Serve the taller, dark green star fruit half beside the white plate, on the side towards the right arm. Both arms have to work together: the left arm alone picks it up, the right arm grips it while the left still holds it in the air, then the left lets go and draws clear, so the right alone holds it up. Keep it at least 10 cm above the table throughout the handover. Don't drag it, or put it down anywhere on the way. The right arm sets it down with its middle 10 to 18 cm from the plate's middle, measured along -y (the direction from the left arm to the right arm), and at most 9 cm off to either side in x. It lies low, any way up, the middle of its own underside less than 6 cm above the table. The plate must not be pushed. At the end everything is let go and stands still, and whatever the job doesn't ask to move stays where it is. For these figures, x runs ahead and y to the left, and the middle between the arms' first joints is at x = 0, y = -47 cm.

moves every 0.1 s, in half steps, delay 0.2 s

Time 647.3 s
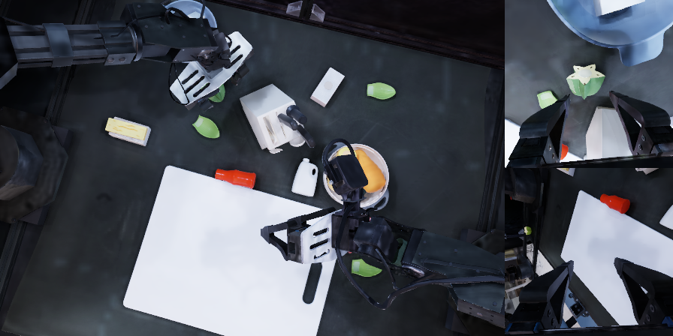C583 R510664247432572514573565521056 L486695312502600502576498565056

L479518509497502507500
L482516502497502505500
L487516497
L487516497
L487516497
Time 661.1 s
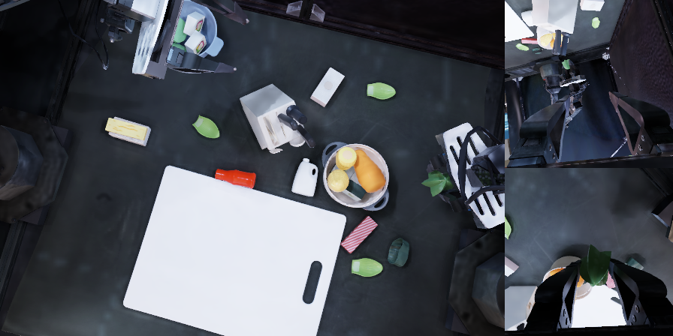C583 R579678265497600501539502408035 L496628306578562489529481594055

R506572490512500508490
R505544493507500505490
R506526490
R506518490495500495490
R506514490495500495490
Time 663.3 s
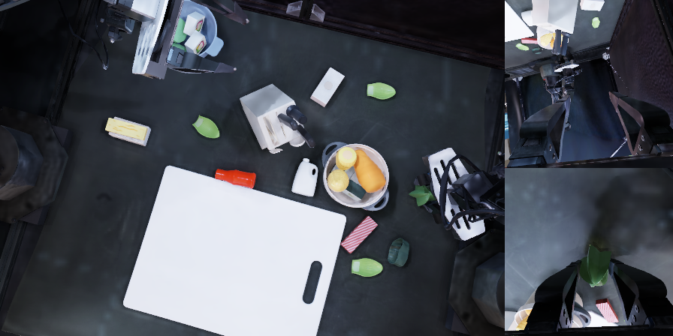C583 R581698263495600508539509408034 L496628306578562489529481594055

R498514500
R500500500
R500500500
R500498500
R500496500
hold
R500498500500500500522
R500498500500500500522
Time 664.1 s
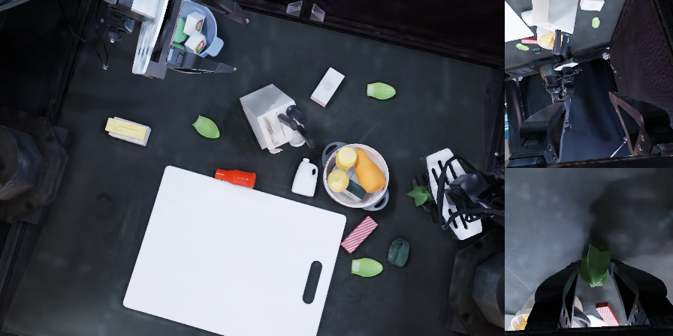C583 R581699263495600508539509408034 L496628306578562489529481594055

R498496500500500500516
hold
R498486500
R497474505
R494450510
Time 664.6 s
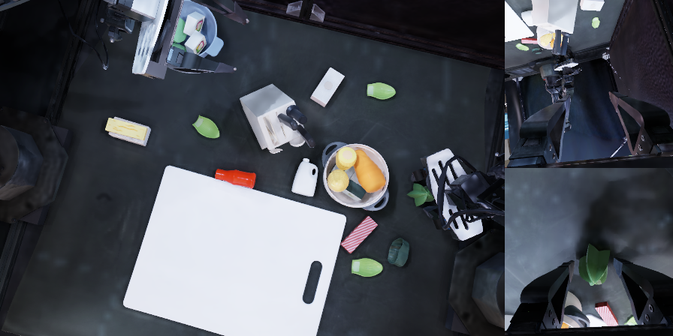C583 R582699262496600507539508408054 L496628306578562489529481594055

R492434512
R494422510495500497500
R495418507488500490500
R497430507488500490500
R497442507490500492500
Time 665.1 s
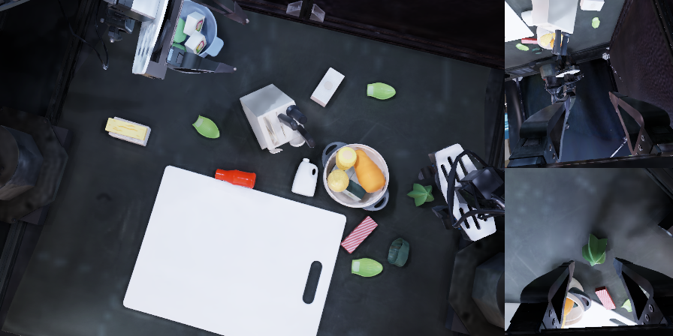C583 R581686262499600503539503408054 L496628306578562489529481594055

R498464509
R496480509
R496490511
R494490511
R496492511
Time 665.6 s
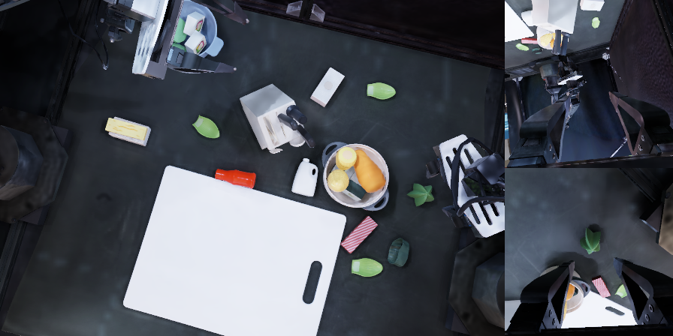C583 R581680262503600497539496408054 L496628306578562489529481594055

R496492511
R498494509
R499496504
hold
hold
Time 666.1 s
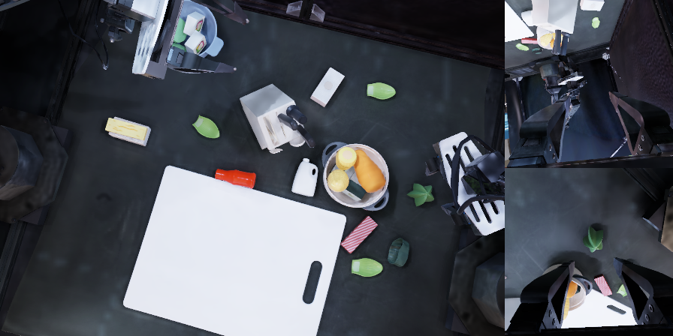C583 R581679263503600498539497408054 L496628306578562489529481594055

hold
hold
hold
hold
hold
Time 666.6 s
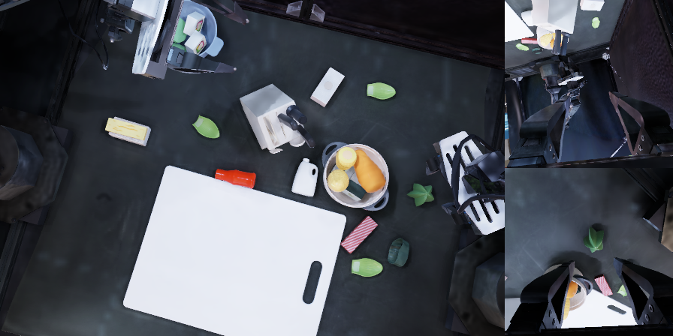C583 R581679263503600499539498408054 L496628306578562489529481594055

hold
hold
hold
hold
hold
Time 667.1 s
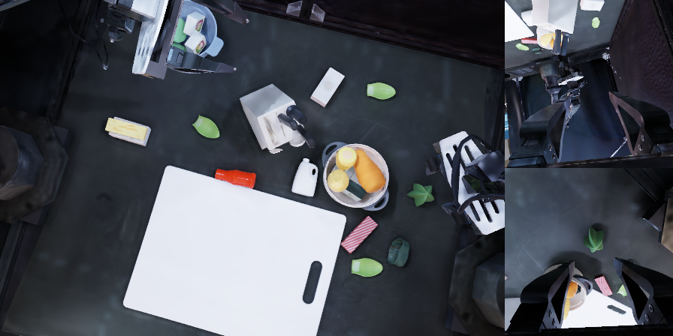C583 R581679263503600499539498408054 L496628306578562489529481594055

hold
hold
hold
hold
hold
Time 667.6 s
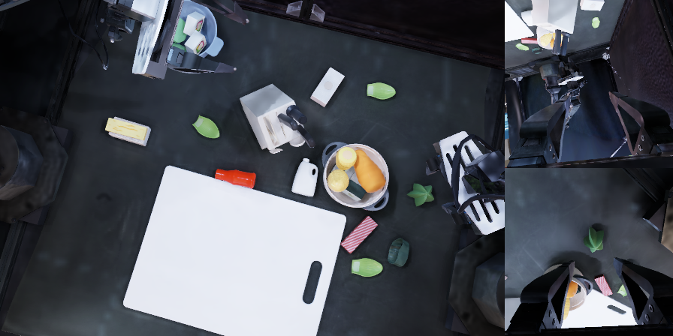C583 R581679263503600499539498408054 L496628306578562489529481594055

done
